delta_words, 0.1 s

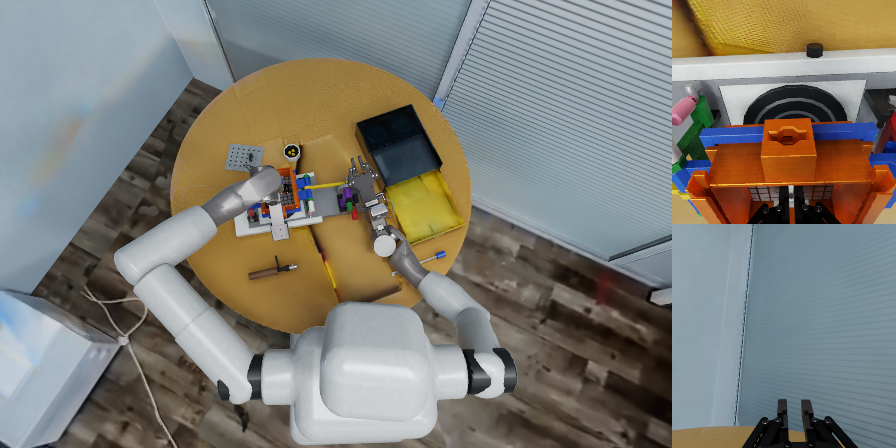R 59 1025 529, -33 -46 83, 94 -7 33, 13. L -177 1124 473, -5 95 32, -98 0 -18, 4. Camera 1227, 0 95 31, 100 0 0

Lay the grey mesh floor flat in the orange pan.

R right 0 close 1 L left 1 down 4 near 3 tipaway 0 close 4
